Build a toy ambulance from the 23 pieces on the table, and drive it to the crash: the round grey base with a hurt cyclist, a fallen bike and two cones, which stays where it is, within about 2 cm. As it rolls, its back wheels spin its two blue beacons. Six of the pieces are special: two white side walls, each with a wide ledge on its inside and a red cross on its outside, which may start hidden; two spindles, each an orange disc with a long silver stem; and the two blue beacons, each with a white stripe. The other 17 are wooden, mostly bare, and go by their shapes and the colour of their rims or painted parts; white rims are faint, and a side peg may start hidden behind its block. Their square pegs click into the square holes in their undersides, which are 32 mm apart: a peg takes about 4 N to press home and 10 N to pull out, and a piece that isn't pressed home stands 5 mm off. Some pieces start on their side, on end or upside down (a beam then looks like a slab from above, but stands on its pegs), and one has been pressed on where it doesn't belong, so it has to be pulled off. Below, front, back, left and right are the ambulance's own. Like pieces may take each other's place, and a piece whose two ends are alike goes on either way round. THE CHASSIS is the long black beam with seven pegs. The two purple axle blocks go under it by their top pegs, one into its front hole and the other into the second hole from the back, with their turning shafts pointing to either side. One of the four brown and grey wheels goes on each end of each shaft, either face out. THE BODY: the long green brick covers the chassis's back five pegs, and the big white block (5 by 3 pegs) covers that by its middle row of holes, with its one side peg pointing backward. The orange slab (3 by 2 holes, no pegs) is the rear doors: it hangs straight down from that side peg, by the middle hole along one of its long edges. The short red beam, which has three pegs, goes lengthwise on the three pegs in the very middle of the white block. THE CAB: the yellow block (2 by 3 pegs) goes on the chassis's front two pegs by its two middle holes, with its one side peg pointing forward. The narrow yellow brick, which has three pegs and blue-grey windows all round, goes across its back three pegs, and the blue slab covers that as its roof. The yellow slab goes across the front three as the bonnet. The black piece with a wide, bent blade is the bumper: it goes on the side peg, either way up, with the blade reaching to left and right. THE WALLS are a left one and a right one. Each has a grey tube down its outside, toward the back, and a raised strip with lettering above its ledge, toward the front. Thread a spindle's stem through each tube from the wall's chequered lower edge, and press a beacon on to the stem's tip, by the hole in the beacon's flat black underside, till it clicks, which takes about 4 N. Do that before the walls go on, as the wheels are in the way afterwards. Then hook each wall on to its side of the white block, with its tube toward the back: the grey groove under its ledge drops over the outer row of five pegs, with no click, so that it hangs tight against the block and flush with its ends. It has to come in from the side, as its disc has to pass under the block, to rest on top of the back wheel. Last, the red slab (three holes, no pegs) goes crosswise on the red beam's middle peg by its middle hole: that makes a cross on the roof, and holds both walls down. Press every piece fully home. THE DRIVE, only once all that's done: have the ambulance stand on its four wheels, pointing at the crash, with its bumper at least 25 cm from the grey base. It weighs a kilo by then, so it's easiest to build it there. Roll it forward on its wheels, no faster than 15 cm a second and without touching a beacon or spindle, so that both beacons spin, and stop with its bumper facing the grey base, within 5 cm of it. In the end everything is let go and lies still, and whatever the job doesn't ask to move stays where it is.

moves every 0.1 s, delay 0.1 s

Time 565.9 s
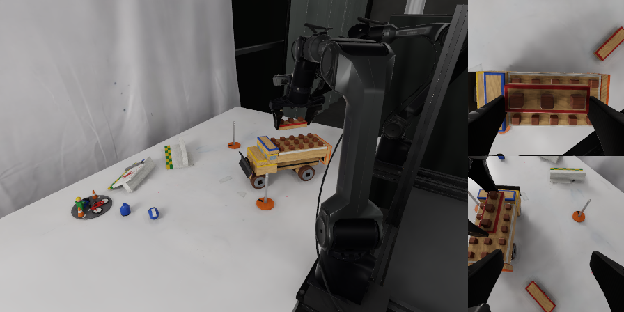C528 R562567483431570482472498596100 L548581449495597525596497529095

L506508490
L501510494
L499508498501500502490
L500505500
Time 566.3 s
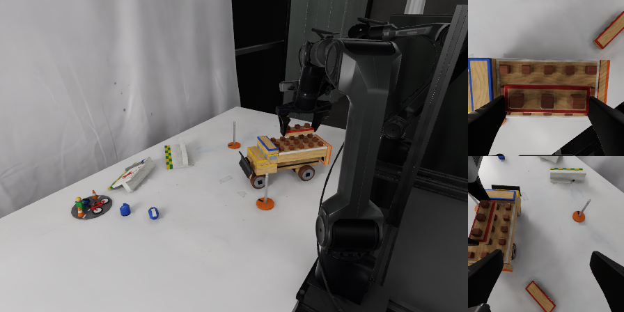C528 R562567483431570482472498596100 L551585446495597522596498529095

L500504500
L500504500
L499504500
L499502500
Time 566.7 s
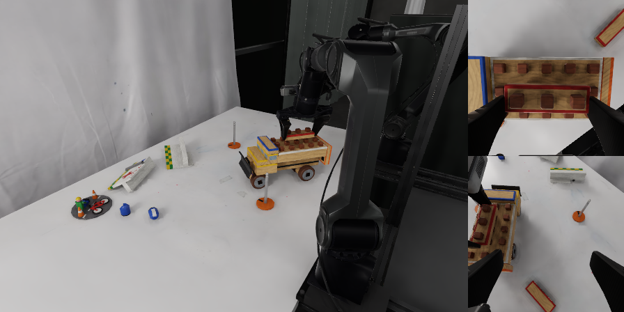C528 R562567483431570482472498596100 L551588446495597522596499528095

hold
L498498501
L498497501
L498496501
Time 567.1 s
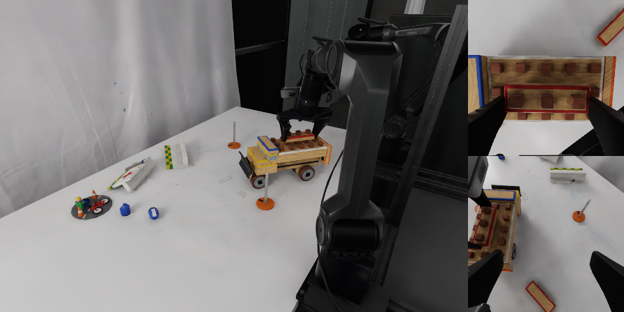C528 R562567483431570482472498596100 L551589446495597522596499528095

L498496500
L498496500
L498497500
L499498501
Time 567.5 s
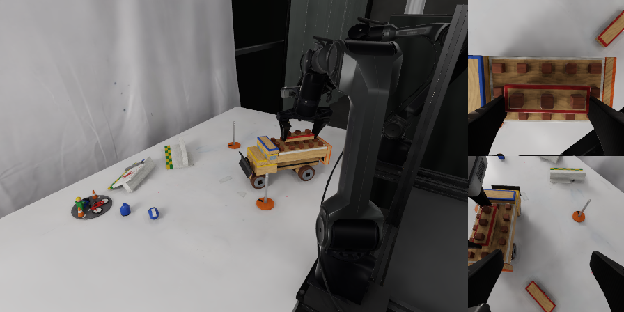C528 R562567483431570482472498596100 L551588446494597523596499529095

hold
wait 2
L499501501
L498503501
L498503501
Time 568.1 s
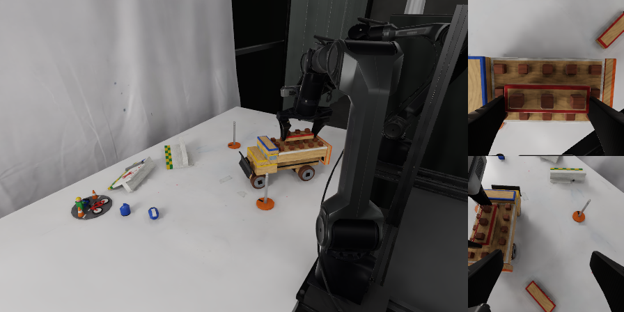C528 R562567483431570482472498596100 L551588446493597524596499529095

L498503501
L498505500
L498508500
L498510500
